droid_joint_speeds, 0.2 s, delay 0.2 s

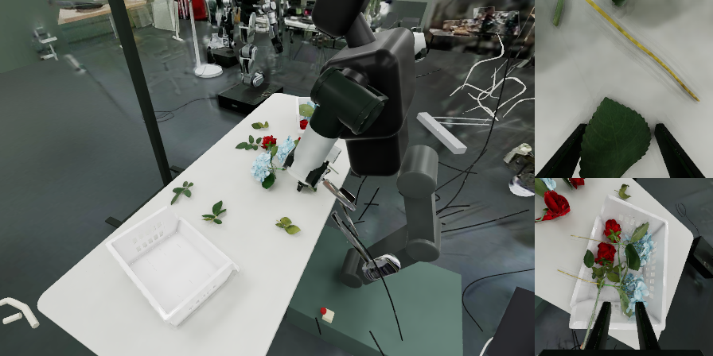R joints 26 -74 -11 -55 34 -51 -30, 170 -663 216, 55 10 -83, 56 -78 27, 31. L joints -40 6 -79 -79 3 72 19, 157 -68 14, 24 -9 -97, -35 -94 0, 87. Camera -157 845 880, 38 -65 -66, -87 -50 -1

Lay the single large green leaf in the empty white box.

[0.00, 0.00, 0.00, 0.00, 0.00, 0.00, 0.00, 0.63, 0.00, 0.00, 0.00, 0.00, 0.01, 0.01, -0.01, 0.06]
